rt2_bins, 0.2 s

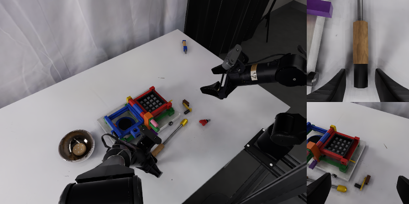R 247 -194 227, 74 29 -60, 38 -92 2, 92. L 224 81 19, 7 -42 -91, -98 -18 1, 39. Camera 0 227 697, 49 -37 -79, -60 -80 0

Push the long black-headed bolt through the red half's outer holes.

0 128 128 128 128 128 128 21 129 128 128 128 128 128 157
